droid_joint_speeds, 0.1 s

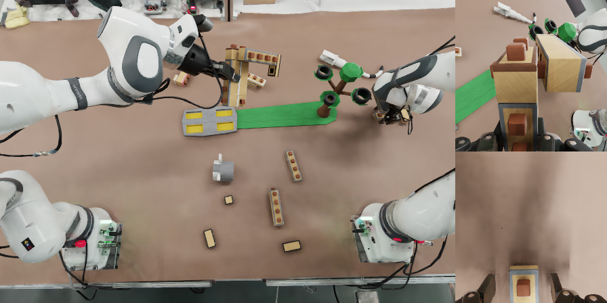R joints 17 15 -25 -147 21 161 -123, 435 -616 18, 0 0 -100, 99 13 0, 59. L joints -53 -8 1 -128 -55 154 20, 372 6 381, 5 -74 -67, -50 -60 63, 31. Camera -94 18 1032, 35 1 -94, -1 -100 -1

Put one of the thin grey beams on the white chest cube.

[-0.02, 0.01, 0.02, 0.01, 0.00, 0.00, 0.00, 0.77, 0.00, 0.00, 0.00, 0.00, 0.00, 0.00, 0.00, 1.00]
